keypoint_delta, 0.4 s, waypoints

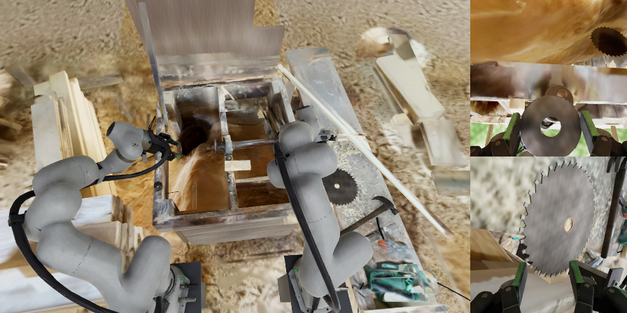R 439 1214 598, 37 72 -59, 38 -70 -61, 57. L -294 1134 667, 65 75 13, -25 4 97, 77. Camera 1230, -1 87 49, 100 1 0

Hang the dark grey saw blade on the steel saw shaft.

R500500500498504504502498499 L491511535536476458507483532
